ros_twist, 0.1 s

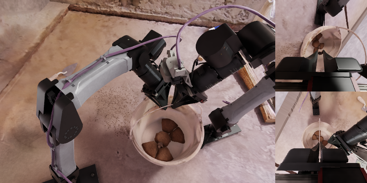R 23 -72 321, 7 74 -67, 100 -8 2, 2. L 89 -81 220, -40 -53 -75, -80 -20 57, 20. Camera -210 120 771, 56 -20 -81, -34 -94 0

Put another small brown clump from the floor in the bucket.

right_twist: {linear: {x: 0.000, y: 0.000, z: 0.000}, angular: {x: 0.00, y: 0.00, z: 0.00}}
right_gripper: {position: 0.000}
left_twist: {linear: {x: -0.085, y: -0.020, z: -0.106}, angular: {x: -0.02, y: -0.23, z: -0.27}}
left_gripper: {position: 0.000}
